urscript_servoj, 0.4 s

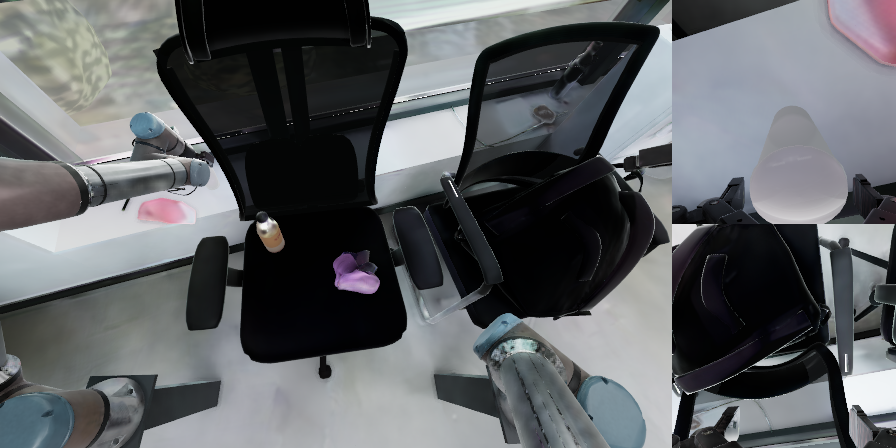R joints 44 -126 109 -95 -71 -42, 375 -572 600, 48 -2 -88, 0 100 -2, 88. L joints 78 -42 86 -154 -86 -11, 793 480 130, 34 0 -94, 0 100 0, 87. Camera 88 -30 950, 47 -2 -88, -3 -100 0
servoj([0.7667, -2.1990, 1.9107, -1.6533, -1.2388, -0.7323]) # right
rq_move(0) # right
servoj([1.3552, -0.7252, 1.5071, -2.6869, -1.4961, -0.1920]) # left
rq_move(1) # left

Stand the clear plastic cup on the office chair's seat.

servoj([1.3542, -0.7142, 1.5137, -2.7023, -1.4957, -0.1928]) # left
rq_move(0) # left
